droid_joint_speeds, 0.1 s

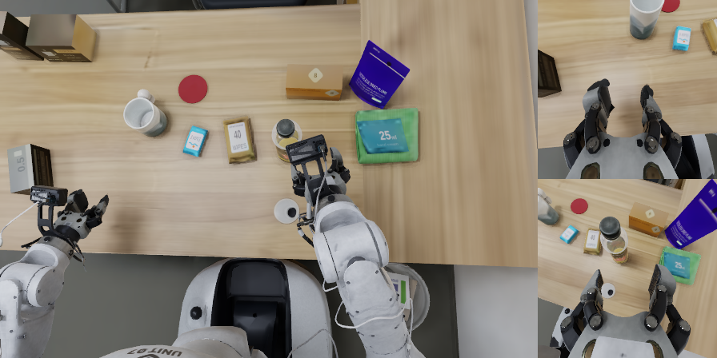R joints -80 -60 85 -130 -61 7 75, 446 -219 238, 72 22 -65, 30 -95 2, 84. L joints 114 -64 -100 -126 61 2 -44, 371 332 141, 76 -7 -64, -9 -100 0, 49. Camera 305 -200 936, 14 10 -98, 1 -99 -10

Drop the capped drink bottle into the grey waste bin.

[0.33, 0.16, -0.36, 0.12, 0.04, 0.25, -0.03, 0.30, 0.00, 0.00, 0.00, 0.00, 0.00, 0.00, 0.00, 0.58]
